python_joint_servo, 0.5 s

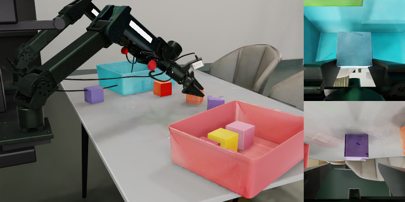R joints 27 153 121 -20 45 40, 601 -97 85, 68 -43 -59, 52 85 -2, 96. L joints 12 142 101 7 -1 1, 635 381 93, 79 15 -59, -20 98 -1, 50. Camera -32 -1060 415, 39 87 -31, 91 -41 0
right.servo_j([0.468, 2.674, 2.118, -0.357, 0.783, 0.706])
right.gripper.move(0.096)
left.servo_j([0.216, 2.485, 1.754, 0.121, -0.014, 0.014])
left.gripper.move(0.050)

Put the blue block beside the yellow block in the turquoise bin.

right.servo_j([0.436, 2.767, 2.240, -0.359, 0.764, 0.672])
right.gripper.move(0.097)
left.servo_j([0.218, 2.519, 1.749, 0.165, -0.016, 0.015])
left.gripper.move(0.006)
